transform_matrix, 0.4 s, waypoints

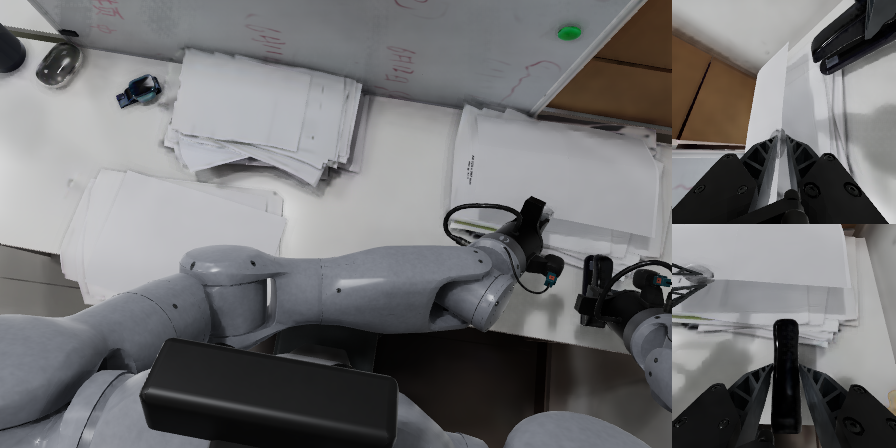R 230 -431 75, 43 0 -90, 0 -100 0, 28. L 330 -320 87, 61 -56 -56, -69 -2 -73, 9. Camera 106 -20 899, 19 3 -98, 17 -98 0
right matrix: 0.904 -0.002 0.427 0.230 -0.003 -1.000 0.003 -0.431 0.427 -0.004 -0.904 0.075; gripper: 0.028
left matrix: -0.398 -0.688 0.607 0.330 -0.825 -0.021 -0.565 -0.320 0.401 -0.725 -0.559 0.087; gripper: 0.009

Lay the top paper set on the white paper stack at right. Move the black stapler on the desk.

right matrix: 0.907 -0.006 0.422 0.229 -0.007 -1.000 0.002 -0.424 0.422 -0.005 -0.907 0.065; gripper: 0.000
left matrix: -0.369 -0.728 0.578 0.320 -0.831 -0.021 -0.556 -0.316 0.417 -0.686 -0.597 0.067; gripper: 0.000
